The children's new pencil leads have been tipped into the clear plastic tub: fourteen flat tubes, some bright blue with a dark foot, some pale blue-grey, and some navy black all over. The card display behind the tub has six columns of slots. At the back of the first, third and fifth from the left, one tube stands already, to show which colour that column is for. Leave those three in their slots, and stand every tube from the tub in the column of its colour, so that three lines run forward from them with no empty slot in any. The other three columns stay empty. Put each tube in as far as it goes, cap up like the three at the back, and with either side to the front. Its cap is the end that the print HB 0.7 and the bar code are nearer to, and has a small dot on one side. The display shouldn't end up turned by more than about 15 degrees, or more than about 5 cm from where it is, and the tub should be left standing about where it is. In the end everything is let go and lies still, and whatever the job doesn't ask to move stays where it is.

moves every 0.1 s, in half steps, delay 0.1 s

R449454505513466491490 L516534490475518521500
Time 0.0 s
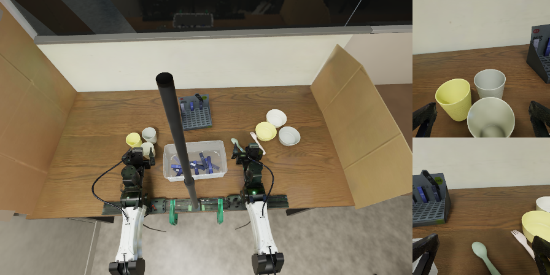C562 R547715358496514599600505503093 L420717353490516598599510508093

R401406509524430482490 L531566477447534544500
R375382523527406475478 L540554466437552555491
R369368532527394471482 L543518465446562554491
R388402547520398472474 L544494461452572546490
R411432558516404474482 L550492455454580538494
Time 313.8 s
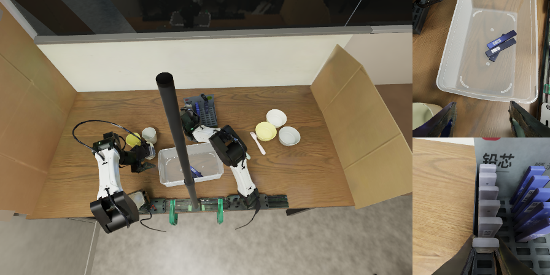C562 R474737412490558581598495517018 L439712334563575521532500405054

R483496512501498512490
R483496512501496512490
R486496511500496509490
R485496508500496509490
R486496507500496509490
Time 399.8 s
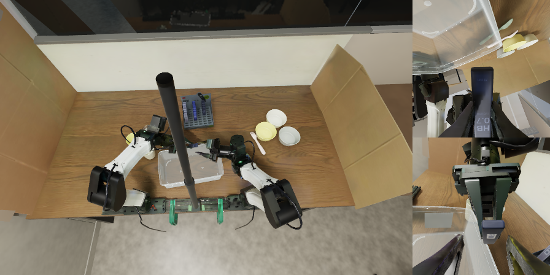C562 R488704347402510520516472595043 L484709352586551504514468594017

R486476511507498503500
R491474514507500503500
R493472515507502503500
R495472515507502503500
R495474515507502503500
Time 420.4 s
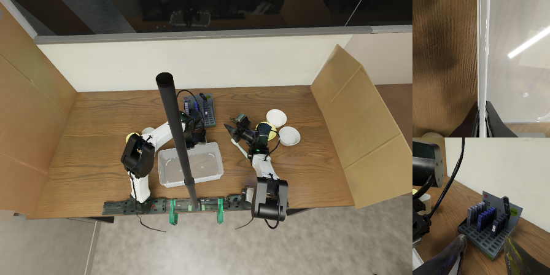C562 R525697379427511568567489574039 L475734361499600499518499402007

L500498500500500500495
L500498500500500500506
hold
L506496505500504500500
L511496510498506499500
L522496519500508500500
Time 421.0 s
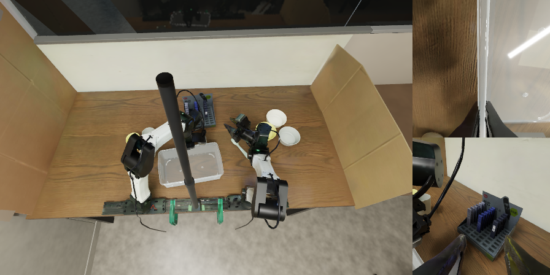C562 R525697379427511568567489574039 L475734361499600498518499402007

L531496528501510498500
L538496533503510499500
L539496536503510497500
L535498534503510497500
L532498530504508495500
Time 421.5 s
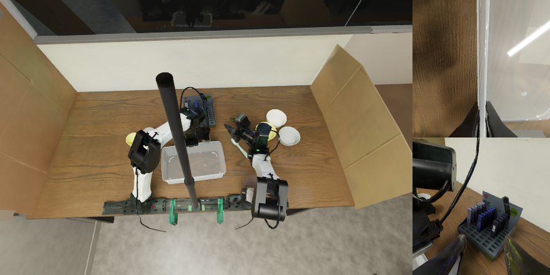C562 R525697379427511568567489574039 L480734365498600497513497401007

L523498522504506495500
L517498517503504497500
L512498512503504497500
L512498512503504497500
L510498511503504497533
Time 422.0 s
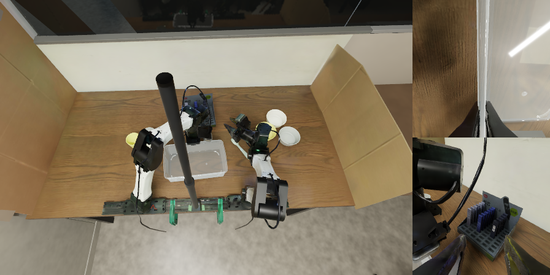C562 R525697379427511568567489574039 L482734367498600497512497401007

L510498511503504497533
L507498508503504497517
L505496504
L504496502
hold
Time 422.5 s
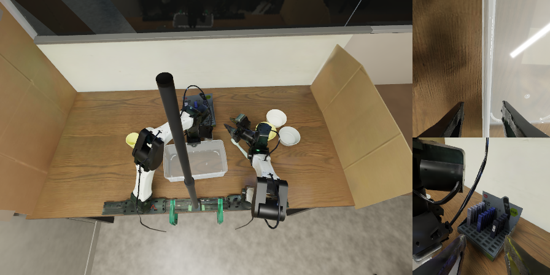C562 R525697379427511568567489574039 L483734368499600498510498401039

L493480490496500505500
L483462479490500508500
L492440485493502501500
L503430497497506492500
L478430499496504480500
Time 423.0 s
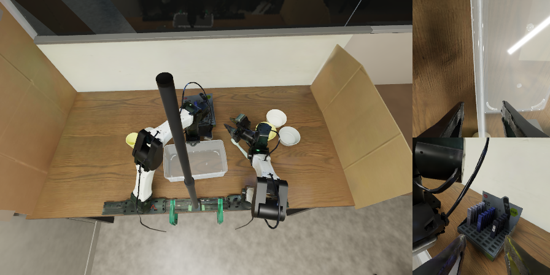C562 R525697379427511568567489574039 L482727367497600496509496400039

L450434494492502474500
L413438478487498465500
L393434464488498459500
L385442438488498450506
L387452421490498445506
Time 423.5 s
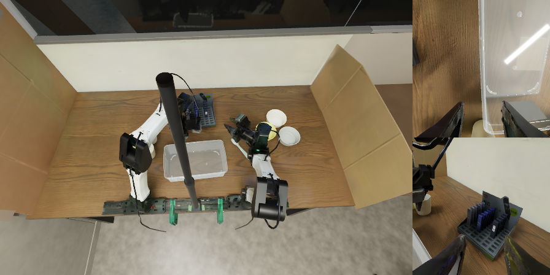C562 R525697379427511568567489574039 L469716367513599493510492401041

L398460402499498436506
L411462393510496430500
L457470421510502445500
L498478457509506462500
L520492476502510477500
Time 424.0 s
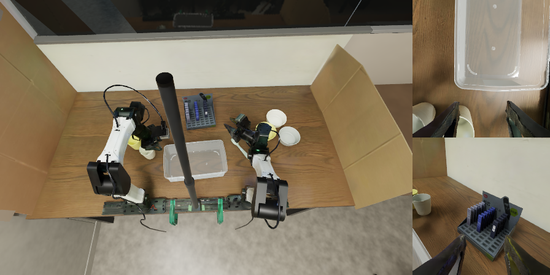C562 R525697379427511568567489574039 L446709353543590498514491401048

L515500478496504485500
L509500480494500489500
L507500479493498490500
L505500485497498492500
L502496490
